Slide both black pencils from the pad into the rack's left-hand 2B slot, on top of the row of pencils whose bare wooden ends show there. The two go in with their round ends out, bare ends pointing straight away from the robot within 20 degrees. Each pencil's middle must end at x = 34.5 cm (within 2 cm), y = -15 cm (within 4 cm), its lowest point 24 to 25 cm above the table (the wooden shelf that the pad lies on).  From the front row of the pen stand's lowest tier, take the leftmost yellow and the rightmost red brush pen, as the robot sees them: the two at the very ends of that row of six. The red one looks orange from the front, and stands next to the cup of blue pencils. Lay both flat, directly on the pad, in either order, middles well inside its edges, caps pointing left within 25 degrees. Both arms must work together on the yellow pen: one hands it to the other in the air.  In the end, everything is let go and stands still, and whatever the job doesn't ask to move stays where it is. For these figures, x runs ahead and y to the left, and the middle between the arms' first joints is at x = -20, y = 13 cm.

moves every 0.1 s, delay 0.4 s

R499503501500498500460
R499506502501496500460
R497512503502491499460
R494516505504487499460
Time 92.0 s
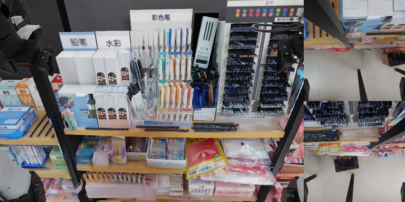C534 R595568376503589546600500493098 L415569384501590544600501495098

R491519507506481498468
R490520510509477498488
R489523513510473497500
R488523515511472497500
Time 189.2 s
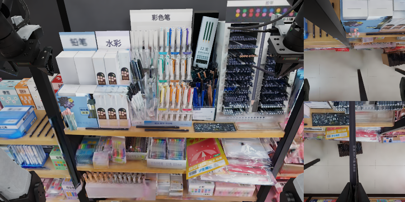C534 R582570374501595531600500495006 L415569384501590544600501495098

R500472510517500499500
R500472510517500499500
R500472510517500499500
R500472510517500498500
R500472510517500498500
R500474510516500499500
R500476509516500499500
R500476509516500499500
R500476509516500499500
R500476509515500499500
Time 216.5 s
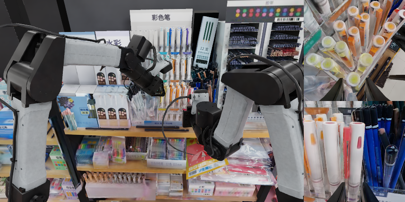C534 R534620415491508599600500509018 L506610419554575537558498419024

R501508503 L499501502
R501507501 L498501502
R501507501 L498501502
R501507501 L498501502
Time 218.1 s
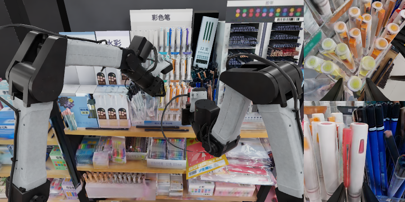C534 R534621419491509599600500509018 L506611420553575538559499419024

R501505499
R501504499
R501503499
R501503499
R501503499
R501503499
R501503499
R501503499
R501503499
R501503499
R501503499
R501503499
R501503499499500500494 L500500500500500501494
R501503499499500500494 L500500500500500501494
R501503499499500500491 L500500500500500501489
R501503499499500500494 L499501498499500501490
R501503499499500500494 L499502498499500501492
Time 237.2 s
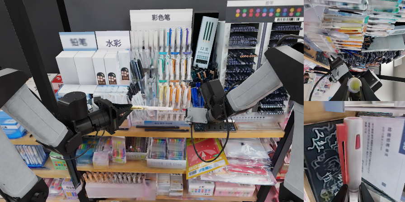C534 R554639412509573568505432573012 L480607392575512566502401516012

R506520493495499498500
R505518493495498498500
R505516494496498499500
R505515494496498499500
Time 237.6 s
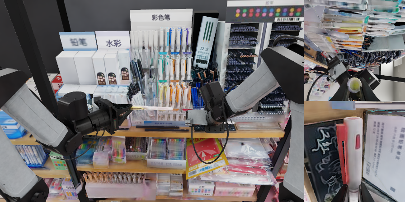C534 R555641412509574566505433574012 L480607392575512566502401516012

R505515494496499499500
R505516493496499498500
R505516493496499498500
R504516493496499498500
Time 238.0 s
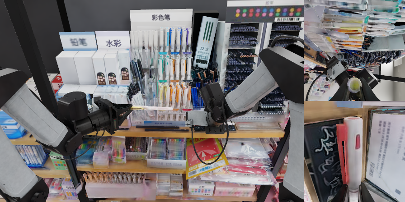C534 R555642412509574566505433574012 L480607392575512566502401516012

R504516493496499499500
R504516492496499499500
R504516493496499499500
R504516492495499498500
R504516492495499498500
R504518491495499498500
R505520491495499499500
R505520491495499498500
R505519491496499499500
R504518491496499499514
R505517491496499499509
R504517491495499498505
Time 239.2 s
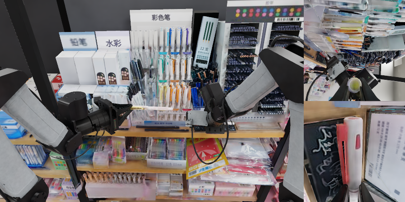C534 R555642412509574566505433574012 L480607392575512566502401516012

R505518490495499498500
R505518490495499498500
R505518490495499498500
R505518490495499498500
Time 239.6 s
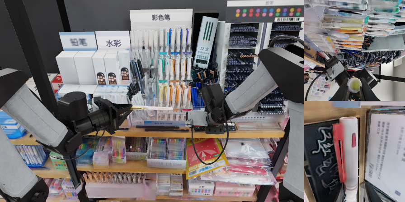C534 R555642413509574567505433574022 L480607392575512566502401516012

R505516488495499498500
R505514487495499498500
R505506481494498499500
R506499476494497500500
R508487468493495503500
R508478465492493506500
R506481468492493506500
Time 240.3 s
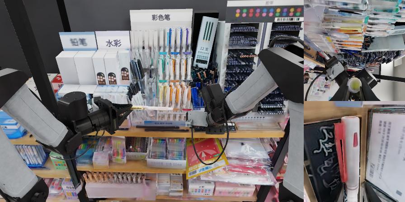C534 R555642412509574567505433574022 L480607392575512566502401516012

R507484466489492507513
R507489462487490507513
R508487458485488509507
R505494464487489507500
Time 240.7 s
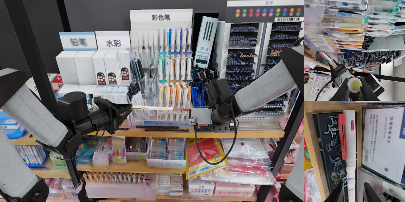C534 R556631406502574568506432573022 L480607392575512566502401516012

R502493464486488508500 L505501500
R500491464486487509500 L509501500
R501479464487487511500 L513502501
R500480472490489509500 L509502503
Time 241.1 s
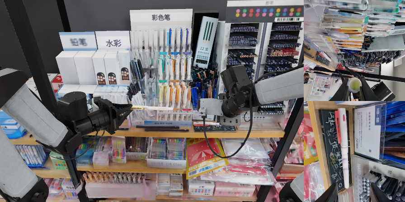C534 R559621399492576565508436576034 L480607392575512566502401516012

R497481471490488509500 L519503506
R497485468488487510500 L531502508502498499500
R499486468488488510500 L535501508502498498500
R497487473490490509500 L537499510503497498500
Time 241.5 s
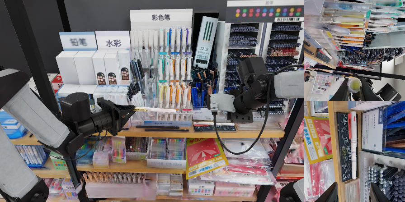C534 R561613393480579559507441581034 L483609391576513564503401517012

R494493476491490507500 L535497511504495497500
R494498478492491506500 L540498511504495497500
R495500483493493505500 L529499510503495497500
R495503488495495504500 L528499511502495498500
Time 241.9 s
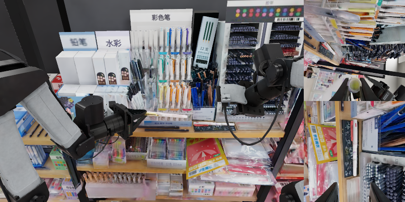C534 R562605387471580553505446584034 L494612390577515562505402518012

R494506493496496504500 L531500511502495498500
R494509495496497503500 L539502511502495498500
R494509496496497503500 L531504507501497499500
R493513499496497502500 L529505507500496499500
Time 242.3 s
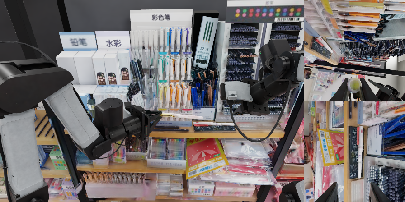C534 R561604384466581548502450586034 L506613390577513563504401516012

R492517501496498502500 L528505508500496499500
R491519502497498502500 L532507509500496499500
R493519501496498502500 L525509505
R495519499496499502500 L519510505499497501500
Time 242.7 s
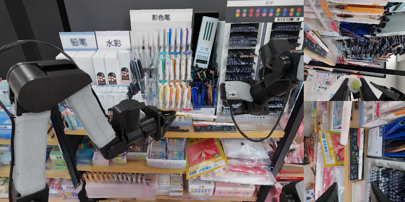C534 R561604384465581548502450586034 L517613390577511563503401514012

R496518499496499502500 L516510506498497502500
R495517498496499502500 L517510506498497502500
R495517497495499502500 L516511504498498502500
R496516497495499502500 L513512504498498502500
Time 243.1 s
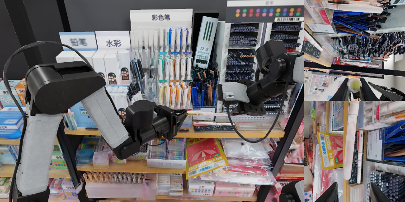C534 R559606386464580548502449586034 L526613391576508564500401512012

R497516496495499501500 L510513504498498502500
R497516495495499501500 L510512504498498502500
R497516494495499501500 L510511504498498502500
R498516494494499501500 L511510504498499502500
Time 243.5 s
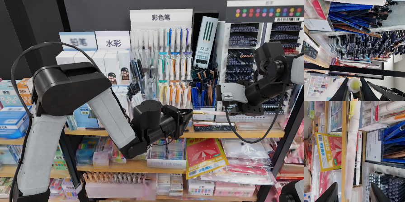C534 R559606387464580548502449586034 L531613392576508565500401512012

R498515494494499501500 L509510504498499502500
R498515494495499501500 L506511504498499502500
R498514494495499501500 L504511503498499502500
R498514494495499501500 L503511503498499502500
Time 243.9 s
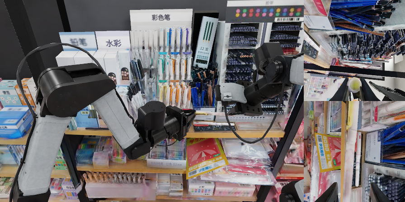C534 R558607387463579549502448586034 L533614392575508565500401512012

R499514493495499501500 L503510503498499502500
R498514493495499501500 L503510503
R498514493495499501500 L503510503
R499514493495499501500 L503510503
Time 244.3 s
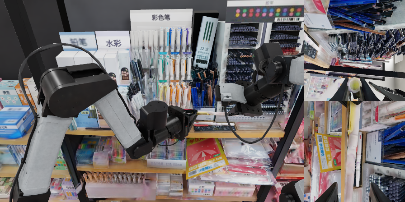C534 R558607387463580548502449586034 L534614392575508565500401512012

R498514493495499501500 L503510503
R498514493495499501500 L503509503
R498514493495499501500 L503509503
R498514493495499501500 L503510503
R499514493495499501500 L503509503
R498512494495499501500 L503509503
R498508497497499501500 L503509503
R498505497 L503509503
R498504497 L503509503
R498504497 L503508502
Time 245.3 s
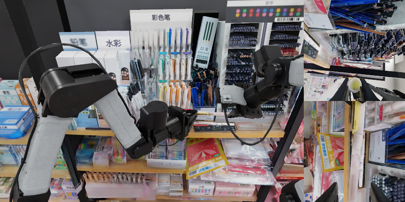C534 R558609386464581546502451587034 L534614392575508565500401513012

R498504498 L502506501
R498504498 L501503501
R498504498
R498504498
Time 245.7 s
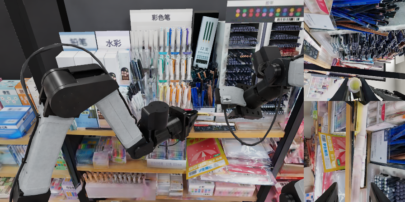C534 R558609386464581546502451587034 L535616392575510565501401513012

R498504498
R498503498
R498503498
R498502498
R498502498
R498502498
R498502498
R498502499
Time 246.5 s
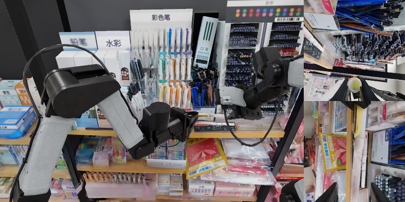C534 R558610386463581546501452587034 L535616392575511565502401514012

R498502499
R499502499
R499501499
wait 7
R498503501499501501494
R495505502500501501494
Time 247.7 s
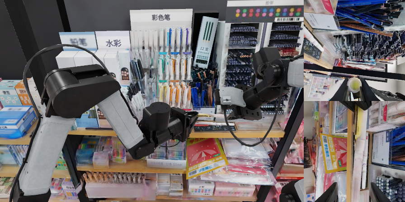C534 R558610386463581545501452588034 L535616392575511565502401514012

R492509505500501501492
R490510508
R493507510502502501500
R495506510502503500500
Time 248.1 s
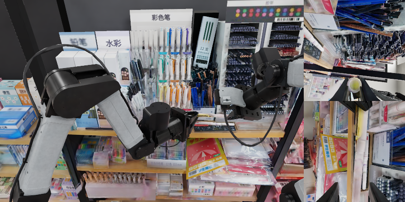C534 R557611386462581544502453588029 L535616392575511565502401514012

R497504510503503500500
R498505510502503500500
R500505510502503499500
R500506510502503499500
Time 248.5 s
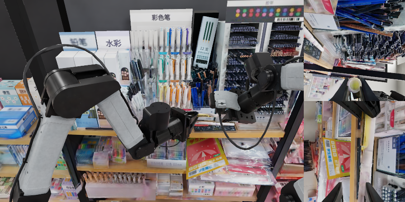C534 R554615386460581543502454589024 L535616392575511565502401514012

R499506509502502498500 L500498499
R500504508502502498500 L501497499
R501503505501502498500 L501496498
R503501503501502498500 L501496498
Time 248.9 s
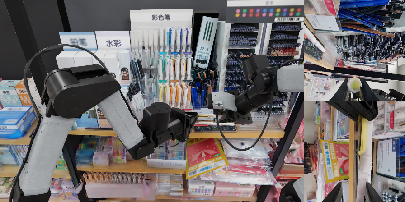C534 R553616388460581544503453588024 L535617393574512566503401515012

R503501503501502498500 L501496499
R503501503501502498500 L501496499
R503501503501502498500 L501496499
R503501503501502498500 L501496499
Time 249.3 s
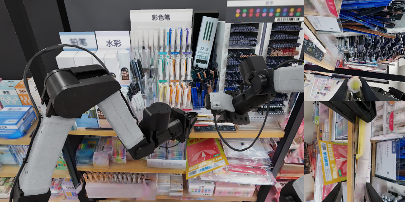C534 R552617389460580544502453588024 L535618393574512566503401515012

R503501503501502498500 L501496499
R503500502 L501496499
R502500502 L501496499
L501497499
L500498499
hold
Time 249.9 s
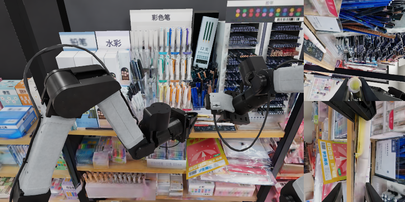C534 R553618390461581545503452588024 L535617393574512566503401514012

hold
hold
hold
hold
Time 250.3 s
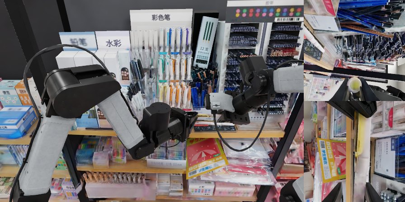C534 R553618390462581545503452588024 L535617393574511566502401514012

R500500500500500501494
R500500500500500500494
R500500499500500500488
R500501498499500500490
R500501497499500500492
R499502496498500500494
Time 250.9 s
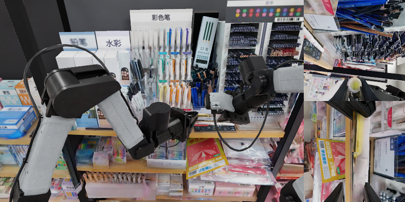C534 R553617390462580546503451587019 L535617393575510566502401514012

R499502496499499500495
R500502496499498499495
R500502495499497499504
R500502495499497499500
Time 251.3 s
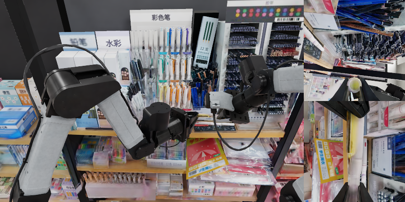C534 R553617391462580547506451587010 L535617392575511565502401514012

R500502495499497499500 L500500500501500501524
R500502495499497499500 L500500500501500501524
R500503495499497499500 L500500500501500501515
R500502495
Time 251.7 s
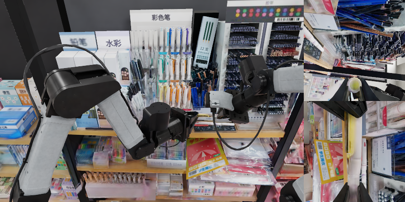C534 R553617391462580547507451587010 L535617393575511566501401514012

R500501496
R499500497
R499500498 L496500497
R499500498 L493500494
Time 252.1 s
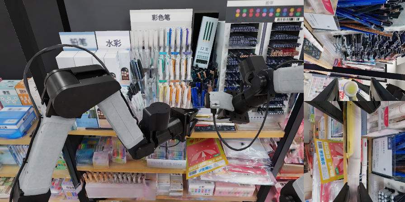C534 R553617391462580547505451587010 L535616393575510566501401514034

R499500498 L484498487
R499500498 L478492482
R502503500 L471481480501499497500
R504506502 L468474481502499496500
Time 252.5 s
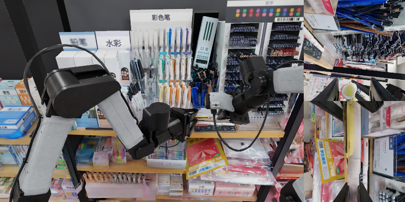C534 R553617391462580546504451587010 L534618392575512565503401514034

R504506503 L474476487502499496500
R508510507 L472477491502499496500
R511512513501500500500 L469479493501499497500
R513514516 L463480492
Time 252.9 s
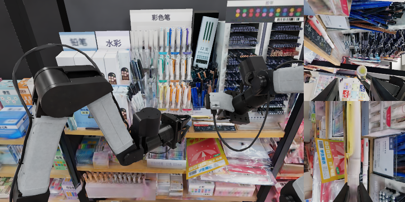C534 R553618390462581546503452588010 L525618385575514565505401515034

R514516518 L461477494
R515516521 L462480493
R514515520503499501500 L467488492
R511517522503499501500 L473495492498502503500
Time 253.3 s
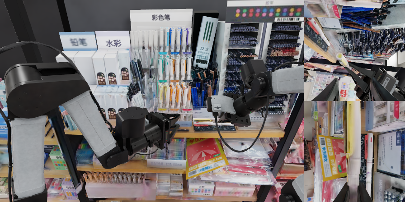C534 R556623392464582544503454589010 L515611382574511566502401514034

R509517523504498501500 L479500493497502504500
R506510520505499501500 L487505495497502504500
R504508521505499501500 L493509496497502504500
R501505521506499502500 L498511497497502504500
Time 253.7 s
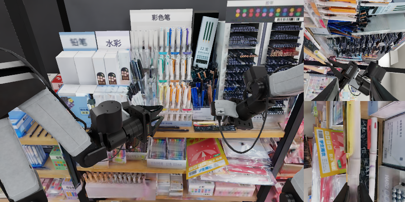C534 R561631396465583542504456590010 L503602380574506568498401511034

R500505518505499502500 L499510498497502503500
R501505517505499502500 L499508499497501502500
R501502516505500501500 L498507500497501502500
R501503515505500501500 L498507500497500502500
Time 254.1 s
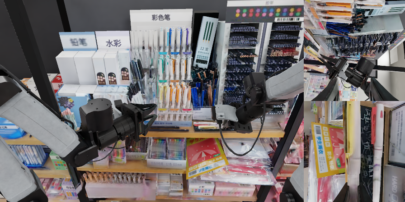C534 R563637399464584542503456590010 L500602379574507567499401511034

R501501512504500501500 L498507500498500502500
R501501511504500501500 L499505500
R501502510503500501500 L499505500
R501504509 L498505500
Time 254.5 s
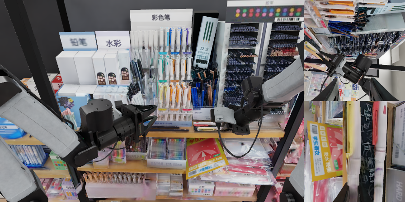C534 R563641402464583542503455589010 L500602379575508566500401512034

R501504508 L498505500
R501502508 L499505500
R501501508 L499505500
R501500507 L499505500
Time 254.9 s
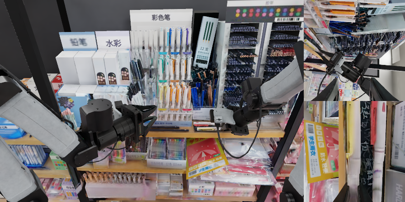C534 R563643403464583543503454589010 L500602379575508566500401512034

R501499506 L498505500
R502499505 L498505500
R502499505 L499505500
R502499505 L498505500
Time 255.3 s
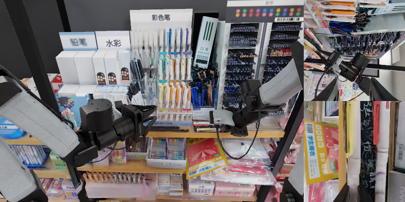C534 R563644404464582544503454589010 L500602379575508566500401512034

R502499505 L499505500
R502499505 L499505500
R502499505 L499505500
R502499505 L499505500
R502499504 L499505500
R501498504 L498505500
R501498504 L499505500
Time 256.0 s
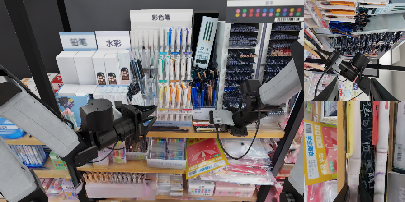C534 R563644404464582544503454589010 L500602379575508566500401512034

R501498504 L499504500
R501498504 L499502500
R501498503 L499502500
R501498503 L499502500
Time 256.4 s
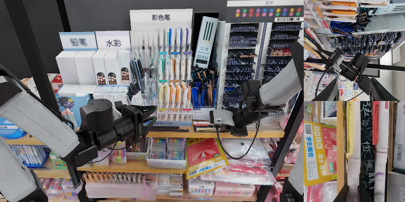C534 R563644404463582544503453588010 L500603379575509566501401512034

R501498503
R501498503
R501498503
R501498503
R502499502
R501499502
R501499501
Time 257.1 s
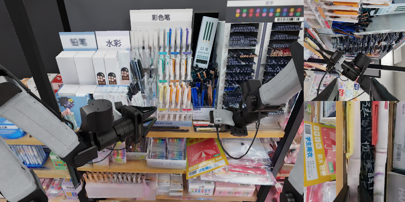C534 R563644404463582544503453588010 L500604379574510566502401513035

R501499501
R501499501
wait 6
R501496501
R500493501
R500490503
R499487505
R498487509
R497489511
